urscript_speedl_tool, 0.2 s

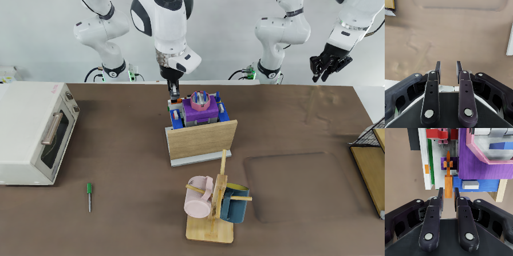R -52 626 579, -1 100 1, 19 1 -98, 19. L 456 568 628, 0 100 0, -99 0 -12, 28. Camera 884, 2 81 58, 100 -2 0

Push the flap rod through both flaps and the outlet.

speedl(in_tool([-0.067, 0.025, -0.091, -0.03, 0.04, 0.34]), a=5) # right
rq_move(198) # right
speedl(in_tool([0.000, 0.000, 0.000, 0.00, 0.00, 0.00]), a=5) # left
rq_move(174) # left
